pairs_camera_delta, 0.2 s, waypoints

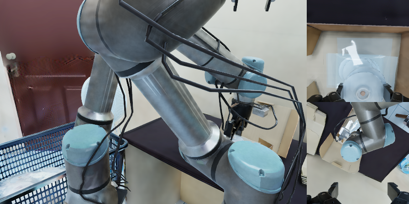R 301 -286 673, 9 69 72, -97 -8 21, 87. L 314 149 855, -8 92 39, -74 21 -64, 70. Camera 498, 0 -95 -31

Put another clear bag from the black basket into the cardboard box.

L: position x=+0 y=+30 z=+10 grip=-40
